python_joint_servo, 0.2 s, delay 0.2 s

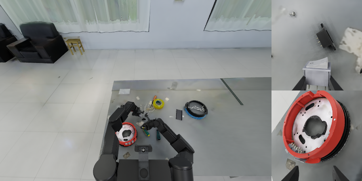R joints -33 26 39 -109 -77 -12 73, 385 -13 170, 5 78 -63, 65 -50 -57, 41. L joints 73 -3 -80 28 -3 -69 11, 580 19 57, 0 -44 -90, -92 35 -17, 26. Camera -91 21 1158, 69 3 -72, 2 -100 -2
right.servo_j([-0.575, 0.446, 0.682, -1.900, -1.344, -0.202, 1.271])
right.gripper.move(0.041)
left.servo_j([1.272, -0.049, -1.402, 0.493, -0.051, -1.201, 0.197])
left.gripper.move(0.026)

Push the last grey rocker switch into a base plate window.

right.servo_j([-0.572, 0.447, 0.684, -1.906, -1.343, -0.203, 1.270])
right.gripper.move(0.042)
left.servo_j([1.184, -0.238, -1.243, 0.890, 0.113, -1.139, -0.146])
left.gripper.move(0.000)
